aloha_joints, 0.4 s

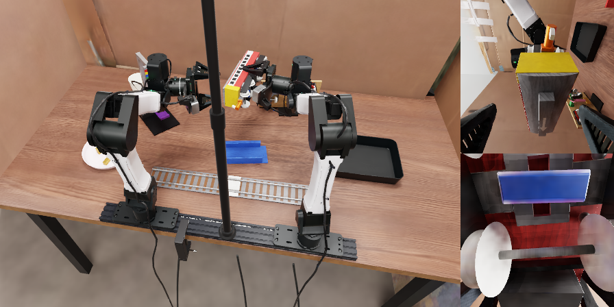R joints 13 101 64 31 -67 -94, 397 1 287, 17 99 -2, 2 1 100, 68. L joints -1 83 47 31 80 94, 324 83 297, 17 -99 0, -1 0 -100, 89. Camera -472 -96 919, 65 11 -75, 17 -99 0
[-0.020, 1.444, 0.827, 0.545, 1.397, 1.635, 1.00, 0.228, 1.759, 1.122, 0.548, -1.167, -1.638, 0.76]

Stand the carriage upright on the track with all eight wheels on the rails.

[-0.032, 1.455, 0.851, 0.547, 1.360, 1.639, 1.00, 0.229, 1.729, 1.114, 0.573, -1.163, -1.605, 0.30]
